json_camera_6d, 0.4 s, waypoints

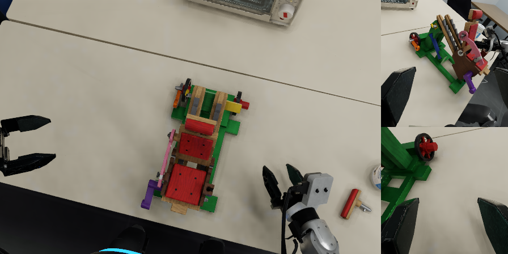R 182 89 756, -30 -75 59, 90 -1 44, 57. L -241 19 605, 93 -19 30, 35 67 -66, 81. Camera 808, 0 -26 -97
{"right": {"position": [0.182, 0.089, 0.756], "rotation": [0.318, -0.665, -0.676, 0.900, -0.012, 0.436], "gripper": 0.057}, "left": {"position": [-0.241, 0.019, 0.605], "rotation": [0.079, -0.718, -0.691, 0.351, 0.669, -0.655], "gripper": 0.081}}

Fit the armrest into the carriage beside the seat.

{"right": {"position": [0.268, 0.149, 0.751], "rotation": [0.292, -0.630, -0.720, 0.941, 0.325, 0.096], "gripper": 0.058}, "left": {"position": [-0.241, 0.019, 0.605], "rotation": [0.079, -0.718, -0.692, 0.351, 0.669, -0.655], "gripper": 0.082}}
